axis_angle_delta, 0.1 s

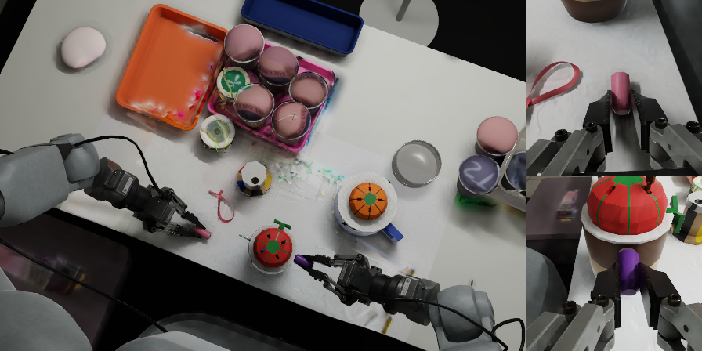R 249 -1 90, 2 88 -48, 100 -2 0, 18. L 237 215 9, -6 -77 -64, -100 7 1, 15. Camera 141 41 1317, 19 7 -98, 36 -93 0

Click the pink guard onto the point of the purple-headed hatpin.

right position: 0.0 0.0 0.0; rotation: 0.93 0.10 0.36 0.1; gripper: 0.0
left rotation: 0.91 0.41 0.12 0.2; gripper: 0.0
